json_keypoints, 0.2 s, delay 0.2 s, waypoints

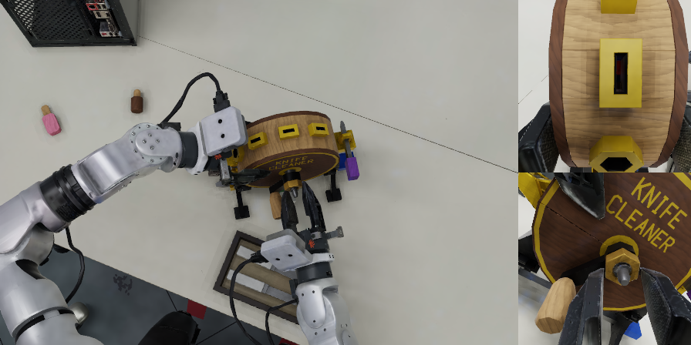R 337 -3 129, 84 54 0, 45 -69 57, 24. L 368 68 155, 47 -72 -51, -84 -54 -1, 62. Camera 105 -38 942, 28 11 -95, 37 -93 0
{"right": {"points": [236.7, -68.2, 128.8, 327.8, 11.8, 116.0, 347.2, -18.2, 141.0]}, "left": {"points": [311.9, 154.5, 215.9, 333.6, 45.7, 154.6, 402.6, 90.0, 155.1]}}

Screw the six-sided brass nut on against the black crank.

{"right": {"points": [235.0, -68.2, 128.7, 329.9, 5.9, 130.5, 340.9, -10.8, 130.1]}, "left": {"points": [313.0, 156.0, 215.8, 351.9, 58.0, 154.9, 386.9, 80.7, 155.1]}}
